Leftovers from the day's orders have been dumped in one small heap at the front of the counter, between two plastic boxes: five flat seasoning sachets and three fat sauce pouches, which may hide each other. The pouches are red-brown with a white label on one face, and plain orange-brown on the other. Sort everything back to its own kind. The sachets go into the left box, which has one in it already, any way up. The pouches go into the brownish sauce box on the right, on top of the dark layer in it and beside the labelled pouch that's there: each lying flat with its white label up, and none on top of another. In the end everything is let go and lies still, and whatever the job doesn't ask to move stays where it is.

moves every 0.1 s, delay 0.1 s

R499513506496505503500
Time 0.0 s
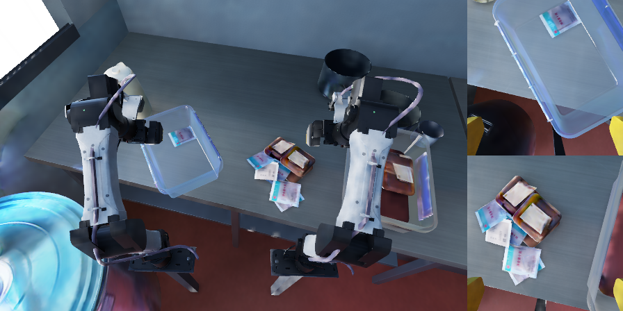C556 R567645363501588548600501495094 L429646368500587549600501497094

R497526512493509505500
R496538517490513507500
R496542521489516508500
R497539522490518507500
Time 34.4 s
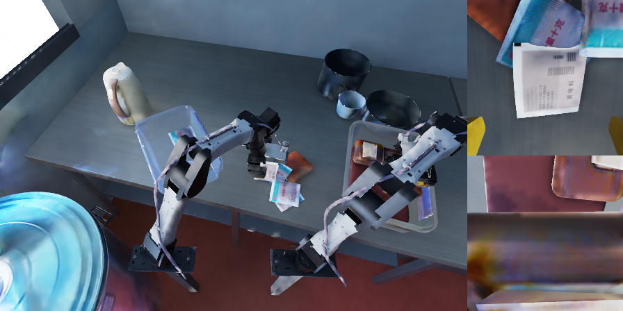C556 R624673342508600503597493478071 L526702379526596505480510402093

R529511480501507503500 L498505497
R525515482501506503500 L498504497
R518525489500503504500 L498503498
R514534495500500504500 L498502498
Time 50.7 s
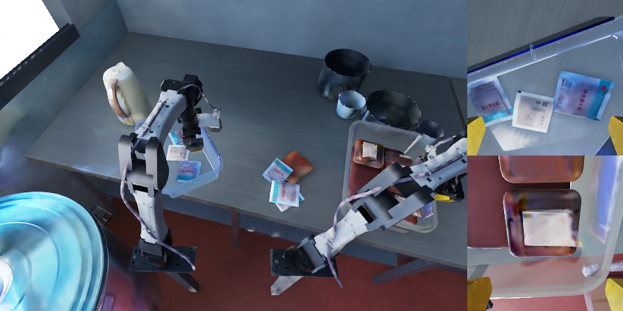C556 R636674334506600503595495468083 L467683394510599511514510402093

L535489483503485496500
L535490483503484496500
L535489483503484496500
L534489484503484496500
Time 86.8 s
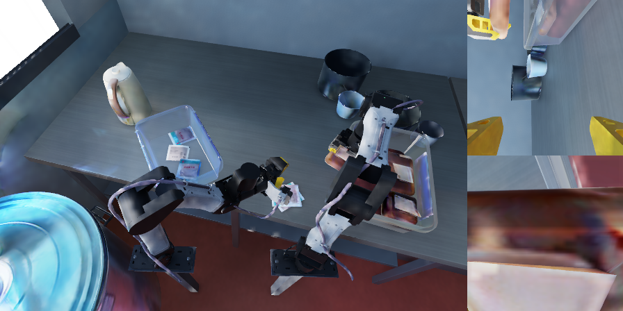C556 R591676364499600503577503436071 L542682358582527550488594469065

R541494485501478495500 L499529493469491521500
R541495486501478495500 L496530493469490521500
R542499486499478496500 L495530492470490521500
R537506488498478497500 L493536492470489522506
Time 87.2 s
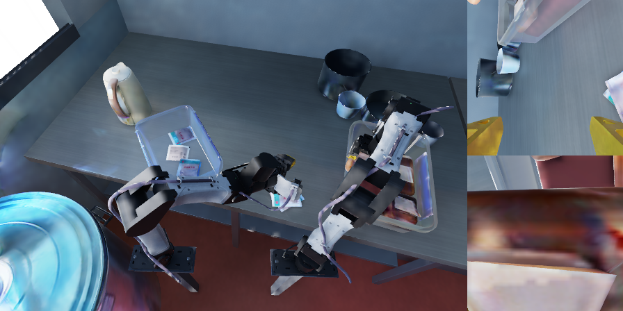C556 R605674358503600506586501449071 L546681357575547546481582446065

R534512489498479497500 L492542492470488524506
R524521493498484499500 L489544491470487525507
R518529497498489500500 L488541491471487525505
R510541500497493502500 L486539490473486524507
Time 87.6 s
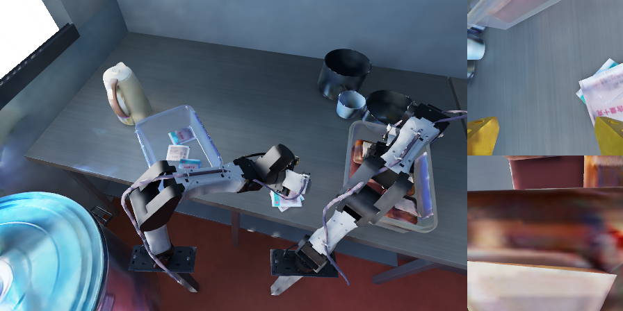C556 R615676354504600504593498463071 L548685357563568538477563426072

R506549502496495503500 L485538489473486524505
R505550503497497503500 L484538488474486525506
R506549504498498502500 L484537487474486525500
R507542504 L482536487475485525507
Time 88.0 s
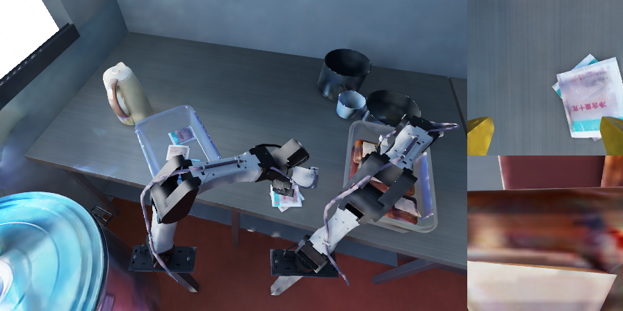C556 R615690353499600500595501467071 L549690357547583529480542412080

R506536504 L481535486475484526505
R506530503 L480534486476484527507
R505528503 L479533485476483528500
R504521502 L476532484477483529506
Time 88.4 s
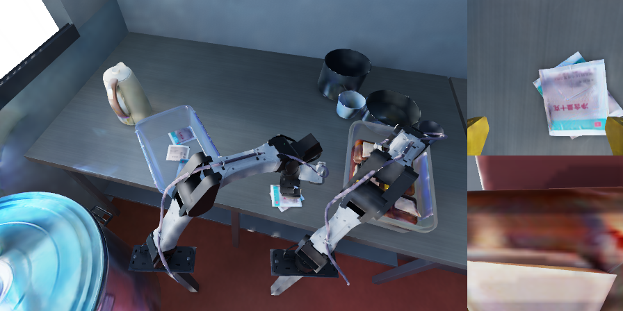C556 R616700354499600500595501468071 L552695357530594518487522403088

R503515501 L473531483478483530500
R502509500500499500514 L471526483482487525500
R501507499499499501512 L469521483486492520500
R500506498499500501507 L468515484490495516500
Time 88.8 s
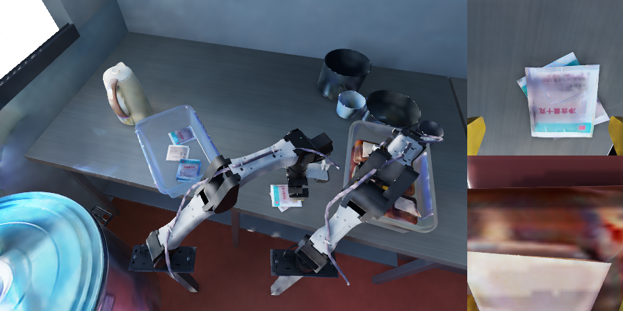C556 R617703355500600501595500468079 L553701357514599507498507400092

R498506497 L476511488492497512500
R498490498 L481510491494498510500
R498474498 L483510492495499509500
R500464499 L486509493495499508500
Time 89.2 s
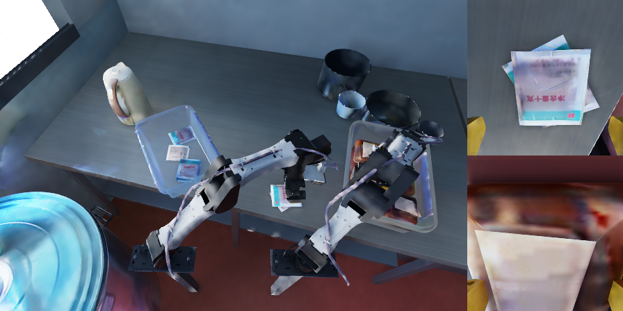C556 R617703355500600500595500468083 L549702354509600503501503400092

R500455500500500499500 L490508495496500506500
R497454497501500499500 L493506497498500505500
R494456495 L496503498
R493466494
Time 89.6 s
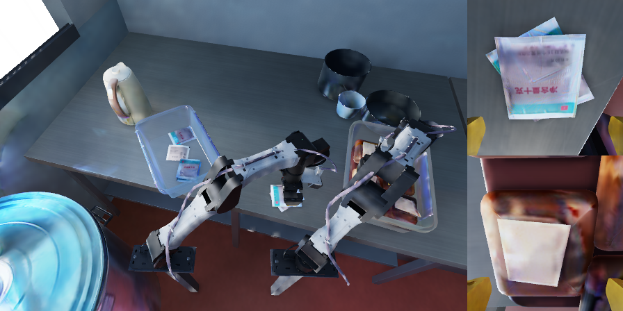C556 R618692356502600502595499468083 L546704353502600499501499400092

R493467495501500499500 L501498501
R494469495502500498500 L501498502
R495467497503500497500 L501498502
R496467498504500496500
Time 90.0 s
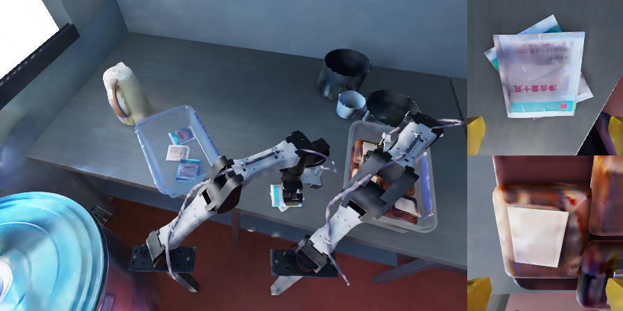C556 R618686355501600501595500468083 L546704352502600499501499400092

R497469498503500496500
R496472498503500497500
R497474498503500497500
R496475497503500497500
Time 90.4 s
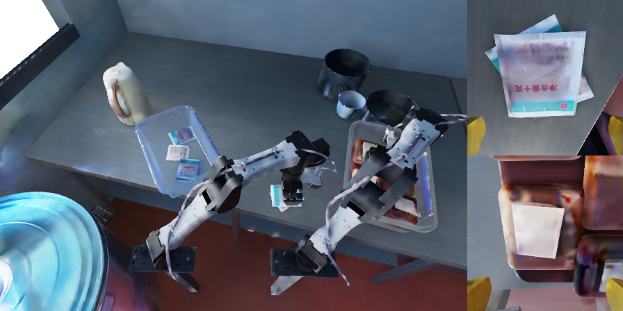C556 R618681356502600502595498468083 L546704353502600499501499400092

R496475498503500497500
R496476498503500497500
R497478498503500497500
R497482498503500497500
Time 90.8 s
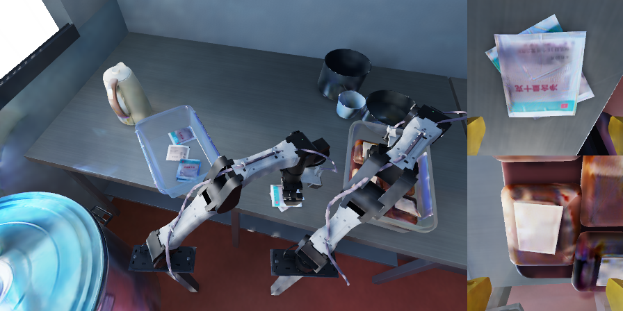C556 R618679355503600503595498468083 L546704353502600499501499400092

R497483498503500497500
R497484499503500497500
R497484499503500497500
R498485499503500497500
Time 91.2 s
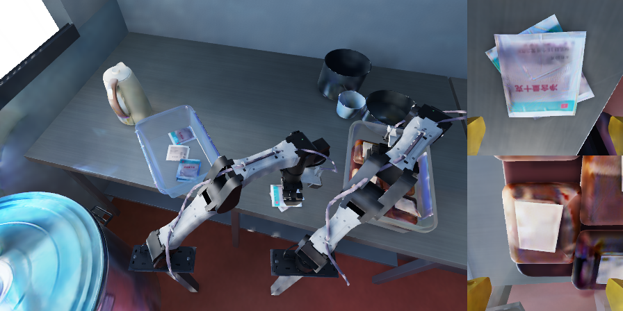C556 R618678355503600503595498468083 L546704353502600499501499400092

R498490500
R499496500
hold
R500503501
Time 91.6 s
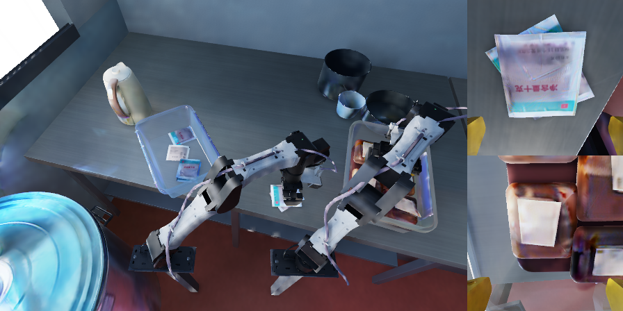C556 R617674354505600505595496468083 L546704353502600499501499400092

R500502501
R501502501
R501502501
R501502501
R501502501
R501502501
R501502501
R500502501
R501502501 L497507507
R501502501 L495515514500499500500
R501502501 L495522513
R500502501 L495526510
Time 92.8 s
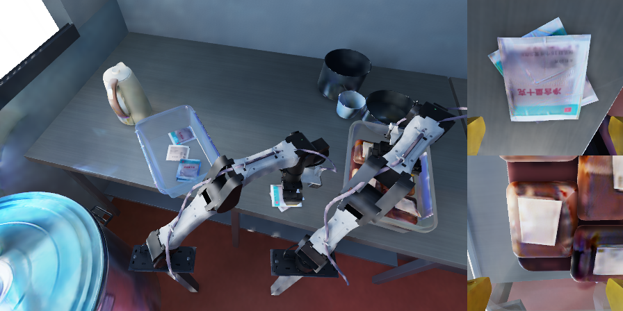C556 R617674354505600505595497468083 L546706354502600500501500400092

R500502501 L498526506
L500525502
L502523502
L502524501
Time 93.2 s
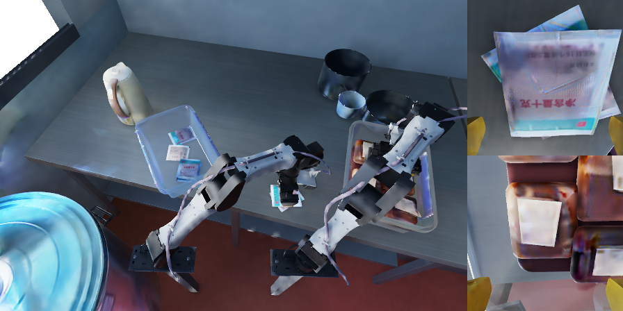C556 R617674355505600505595497468083 L545714356501600499503499400092

L502521501
L501521501
L500516500
L499512500
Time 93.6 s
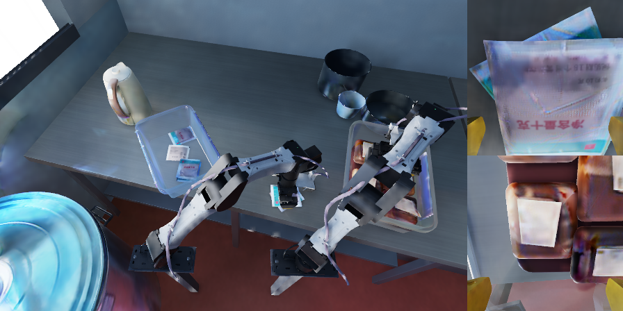C556 R617674355505600505595497468083 L545719356503600500502500400092

L498509499
L496508498
L496508498498501502495
L495508498498501502495
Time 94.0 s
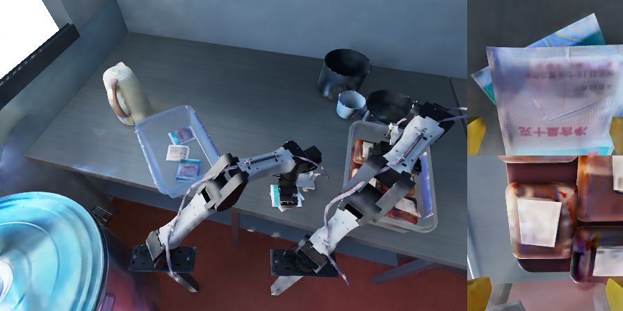C556 R617674355505600505595497468083 L546719357504600501502501400092

L496507498498501502490
L496507498498500501490
L496506499499500501490
L496506500499500502490
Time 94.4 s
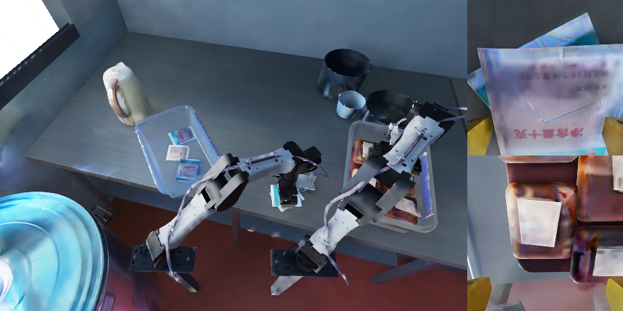C556 R617674355505600505595497468083 L546720356504600499501499400079

L496505501500500502490
L496505502501500502490
L496489503502500502490
L496472505502500502490
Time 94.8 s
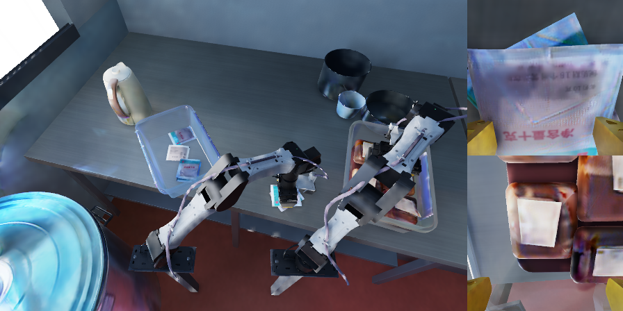C556 R617674355505600505595497468083 L546720354505600496501496400067

L497456505503500502490
L499443504502499500495
L499454500501499500495
L495472496499500501495
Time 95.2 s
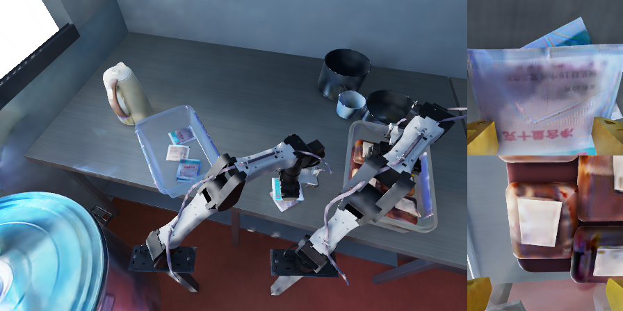C556 R617674355505600505595497468083 L547710357504600501501501400065

L492489494497500503505
L494494495497500502500
L498493497
L501490499
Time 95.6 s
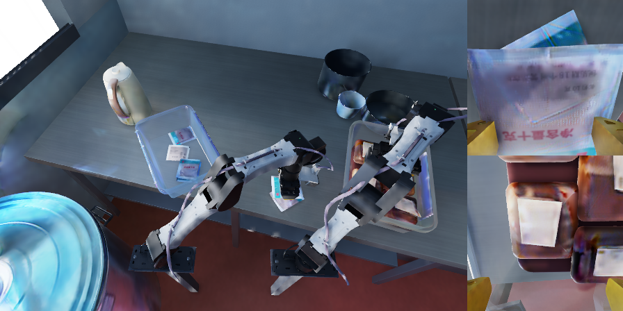C556 R617674355505600505595497468083 L545708356501600499501499400065

L502489500
L503491500
L502495499
L501497498
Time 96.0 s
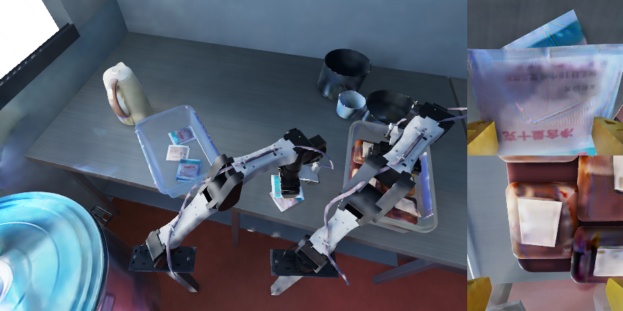C556 R617674355505600505595497468083 L545706357502600499501499400065

L501498499
L501498499
hold
hold
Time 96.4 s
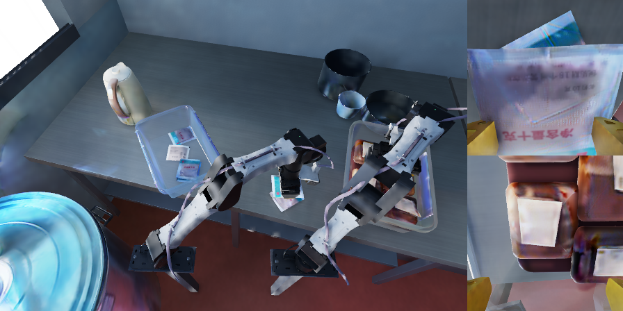C556 R617674355505600505595497468083 L545705356502600499501499400065

hold
L488480504501494499500
L476462507502488498500
L465456511502483498500
L460453512502480497500
L459461512502480498500
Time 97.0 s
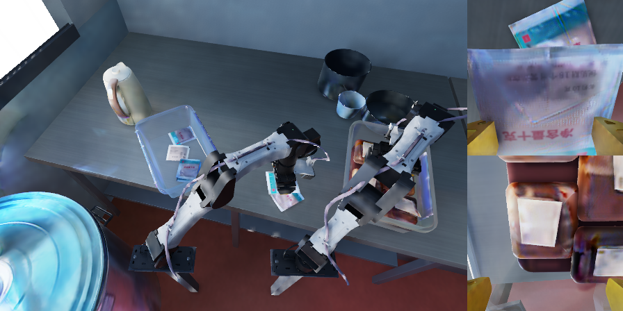C556 R617674355505600505595497468083 L539698359503600499511499401065

L459472510501480500500
L460478509500480501500
L461480509501480501500
L460479509501479500500
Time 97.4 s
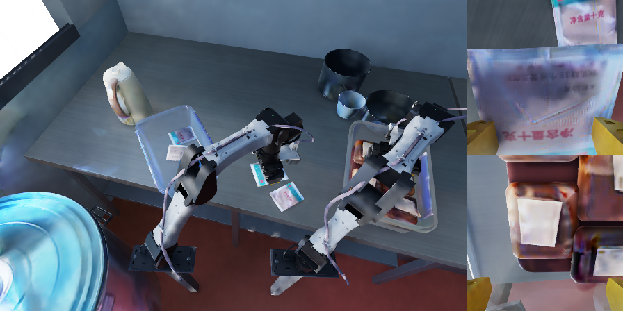C556 R617674355505600505595497468083 L526689363504600500530499405065

L458478510502479500500
L459478510502480500500
L458482511502480500500
L457486510501479501500
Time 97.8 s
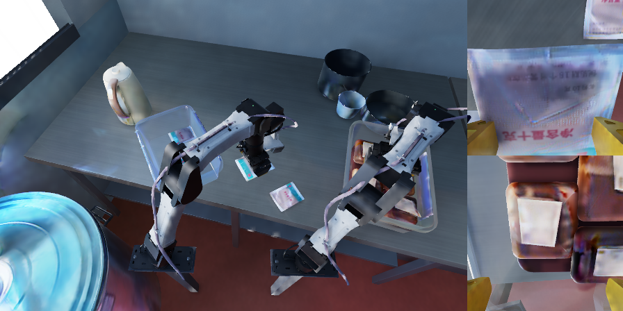C556 R617674355505600505595497468083 L514683366505600502548499412065

L457489509500480501500
L457492510501480501500
L456494510501480501500
L457495510501481501500
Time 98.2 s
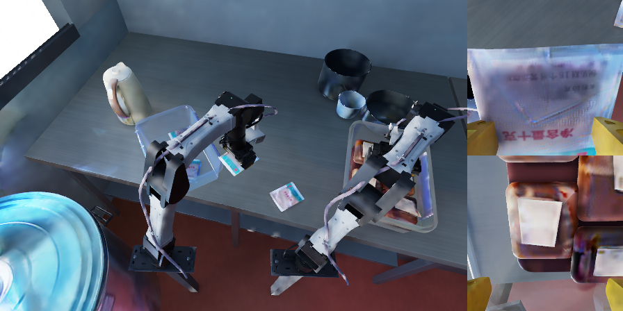C556 R617674355505600505595497468083 L500680370504600501565498424065

L458496512501481501500
L458497512502481501500
L459497512502481501500
L458497512502481501500
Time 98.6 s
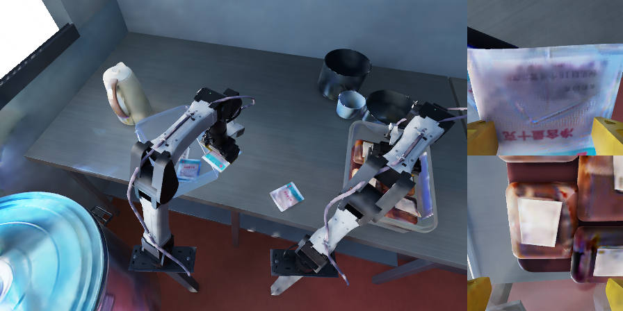C556 R617674355505600505595497468083 L486680373503600500579498439065

L459496513502481501500
L459497512502481501500
L458498511502481501500
L458498511502481501500
